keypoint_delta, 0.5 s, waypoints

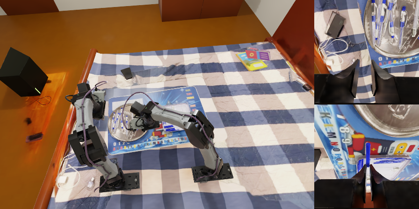R -28 900 416, -4 99 12, -23 -13 96, 6. L -338 839 442, 4 95 30, 100 -1 -9, 24. Camera 981, -2 85 53, 100 2 0

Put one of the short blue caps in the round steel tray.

R415520477494495539496491527 L500500500500500500500500500
